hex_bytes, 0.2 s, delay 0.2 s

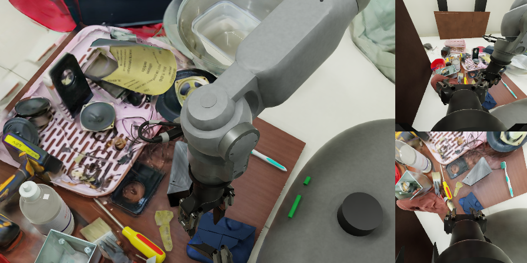R 10 842 295, -5 99 -16, 82 14 56, 51. L -44 729 190, -62 58 53, 65 1 76, 97. Camera 965, 0 86 51, 100 0 0

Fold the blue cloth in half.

7BD9166B18008008002B5800800800800800800000
